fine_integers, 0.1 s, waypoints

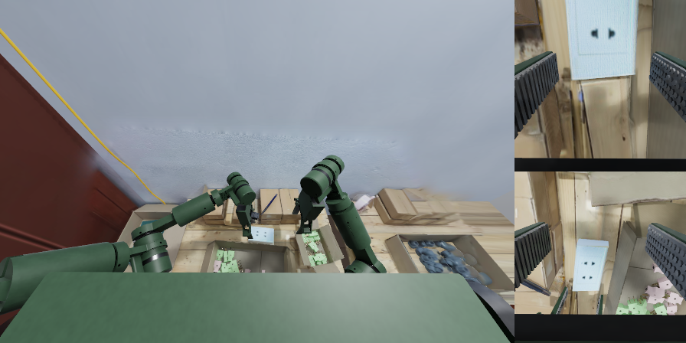R 405 -169 203, -1 8 -100, -100 -5 0, 77. L 430 24 67, -13 -15 -98, -99 12 11, 73. Base. Camera 114 -1 850, 66 0 -75, 0 -100 0
40486,-16851,20276,-22386,21244,971,7664,43019,2359,6700,19576,-21967,465,7280,0,0,0

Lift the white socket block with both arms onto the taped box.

40481,-16870,20262,-22406,21241,977,7913,42877,2148,4905,19603,-21954,470,7451,-2,9,-2
